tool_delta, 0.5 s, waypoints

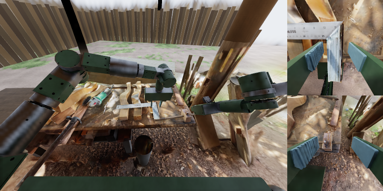R 318 391 358, 0 75 66, 99 -11 12, 67. L 82 447 436, -1 98 20, 100 0 3, 53. Base. Head 0 40. Camera 544, 0 64 77, 100 0 0

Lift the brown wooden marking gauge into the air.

R478478521505500494498 L511480448495503516499 B500500500 E500500
